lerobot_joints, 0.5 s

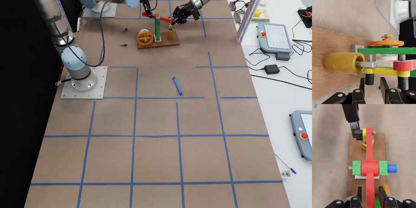R joints 122 -90 115 -133 -98 22, 403 -10 216, 32 6 -95, 13 -99 -2, 30. L joints -99 -145 -47 -134 65 -281, 542 39 119, -82 -30 -50, -50 -8 86, 27. Camera 426 -1138 1018, 0 51 -86, 100 -1 0
{"right_j1.pos": 121.9, "right_j2.pos": -90.0, "right_j3.pos": 114.9, "right_j4.pos": -133.2, "right_j5.pos": -97.5, "right_j6.pos": 22.0, "right_grip.pos": 34, "left_j1.pos": -99.2, "left_j2.pos": -145.5, "left_j3.pos": -46.6, "left_j4.pos": -134.3, "left_j5.pos": 65.4, "left_j6.pos": -280.8, "left_grip.pos": 30}

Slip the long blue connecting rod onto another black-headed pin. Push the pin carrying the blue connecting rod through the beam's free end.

{"right_j1.pos": 115.4, "right_j2.pos": -94.3, "right_j3.pos": 108.9, "right_j4.pos": -118.4, "right_j5.pos": -101.6, "right_j6.pos": -6.9, "right_grip.pos": 33, "left_j1.pos": -96.8, "left_j2.pos": -135.3, "left_j3.pos": -59.8, "left_j4.pos": -124.5, "left_j5.pos": 70.2, "left_j6.pos": -270.9, "left_grip.pos": 31}
